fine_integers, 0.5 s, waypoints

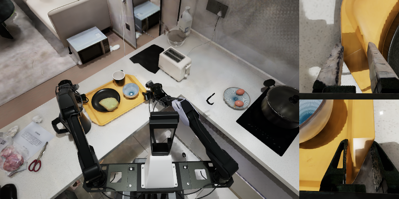R 546 74 27, 65 55 -53, 55 -82 -17, 29. L 472 501 31, 31 -16 -94, 15 -96 22, 31. Camera -181 44 1049, 55 0 -84, -1 -100 -1
54555,7392,2704,-23504,-5985,-12140,2851,47207,50068,3123,28989,2781,4449,3140

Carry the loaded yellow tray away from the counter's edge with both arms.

54926,7396,1957,-23326,-5900,-12395,5,47379,50062,1936,28976,2672,4550,0
